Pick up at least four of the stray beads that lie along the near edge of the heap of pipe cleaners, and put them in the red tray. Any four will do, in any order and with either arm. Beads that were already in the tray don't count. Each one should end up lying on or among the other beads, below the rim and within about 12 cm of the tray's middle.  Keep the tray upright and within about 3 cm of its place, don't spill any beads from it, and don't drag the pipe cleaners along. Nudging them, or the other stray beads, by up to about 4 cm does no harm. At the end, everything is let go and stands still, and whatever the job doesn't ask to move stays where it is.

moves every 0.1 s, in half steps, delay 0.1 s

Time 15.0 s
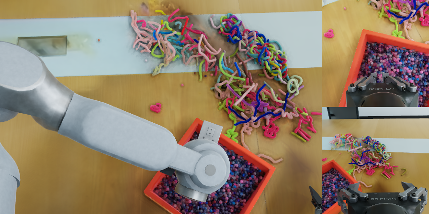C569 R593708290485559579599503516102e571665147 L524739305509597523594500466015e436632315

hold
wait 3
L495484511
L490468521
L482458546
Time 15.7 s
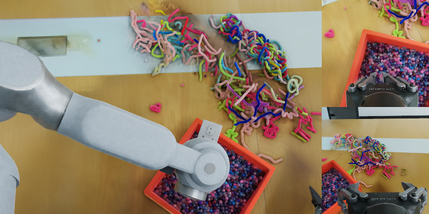C569 R593708290485559579599503516102e571665147 L523738306508597522594500465016e435631315

L477462558
L482474548
L481482552e467496493
L475486560e461498491
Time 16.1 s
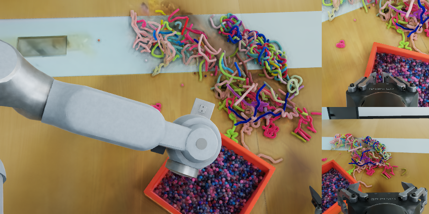C569 R593708290485559579599503516102e571665147 L519731316509597522593500464016e428626314

L470488569
L472490569
L472492573
L472492571
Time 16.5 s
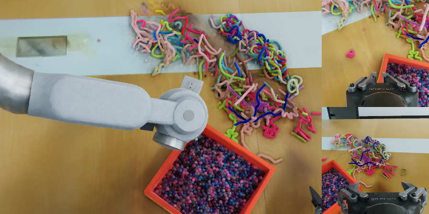C569 R593708290485559579599503516102e571665147 L514730327509597522594499465016e422625313

L470496571e473510490
L469498575e473514488
L470502567
L472504567
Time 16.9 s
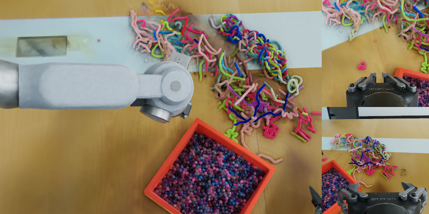C569 R593708290485559579599503516102e571665147 L507730341509597522594500465016e416626311

L468506571
L466504571
L466506571
L468510571
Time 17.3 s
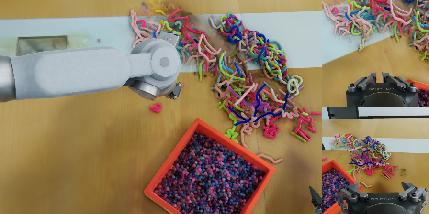C569 R593708290485559579599503516102e571665147 L503732352509597522594499465016e415625310

L466510569
L466516567e513482507
L468520567e519480508
L464516570
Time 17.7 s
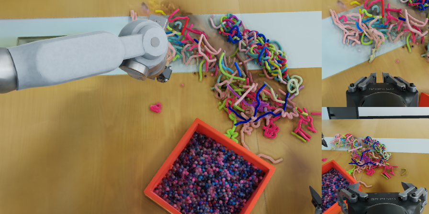C569 R593708290485559579599503516102e571665147 L498735364510597522594499465016e416624311

L468516563
L475518553
L480520540e527484510
L486512527e527472512
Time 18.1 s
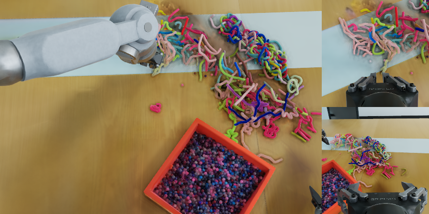C569 R593708290485559579599503516102e571665147 L492740376509597522594499465016e420624312

L484506528
L488508525
L490510519
L493512513e525480508
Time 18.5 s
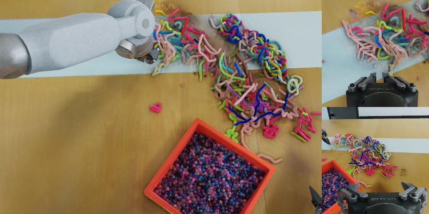C569 R593708290485559579599503516102e571665147 L490741380509597523594499466016e423621314

L495508511e527470510
L489502517
L491504517
L493508515
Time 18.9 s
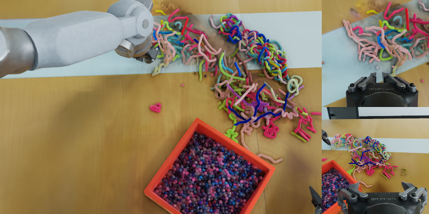C569 R593708290485559579599503516102e571665147 L490743382509597522594499466016e427619315

L497508506e521484506
L496502502e518480504
L497494506
L498494504
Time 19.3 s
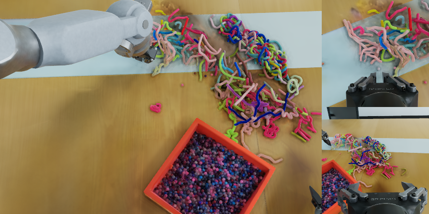C569 R593708290485559579599503516102e571665147 L489745382509597522594500466016e429617315

L500498502
L500496502
hold
hold
hold
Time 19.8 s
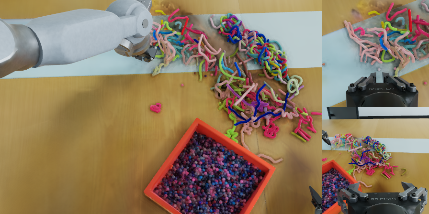C569 R593708290485559579599503516102e571665147 L489744383509597523594500466016e429617315

hold
L500508504
L503514508
L503518508
L503518506e524498504
